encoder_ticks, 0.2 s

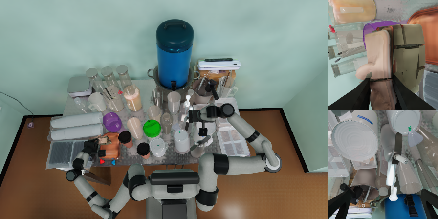R joints -36 82 -3 -141 -3 -47 -90, 362 -169 412, 31 1 -95, 1 100 2, 89. L joints 40 42 70 -107 -11 -58 -58, 309 481 220, 79 -23 -57, -55 16 -82, 27. Camera -102 27 1353, 49 0 -87, -3 -100 -2
1635,2979,2010,440,2018,1518,1025,89,2507,2521,2845,827,1917,1384,1386,27

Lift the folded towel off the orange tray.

1635,2979,2010,440,2018,1518,1025,89,2519,2584,2896,790,2032,1444,1302,15
